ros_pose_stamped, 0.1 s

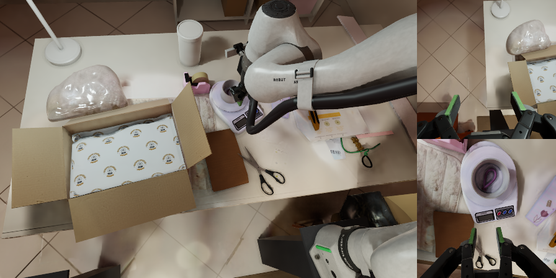R 505 -257 148, 0 -2 -100, 31 -95 2, 41. L 352 541 412, 49 1 -87, 1 -100 0, 91. Camera 109 -14 809, 37 -13 -92, -16 -98 8
right_pose: {position: {x: 0.5052, y: -0.2567, z: 0.1477}, orientation: {x: 0.988, y: 0.155, z: -0.004, w: 0.010}}
right_gripper: {position: 0.0405}
left_pose: {position: {x: 0.3524, y: 0.5415, z: 0.4118}, orientation: {x: -0.968, y: -0.004, z: -0.251, w: 0.003}}
left_gripper: {position: 0.0906}

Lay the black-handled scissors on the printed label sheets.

right_pose: {position: {x: 0.4684, y: -0.2592, z: 0.1409}, orientation: {x: 0.983, y: 0.184, z: -0.001, w: -0.002}}
right_gripper: {position: 0.0409}
left_gripper: {position: 0.0907}
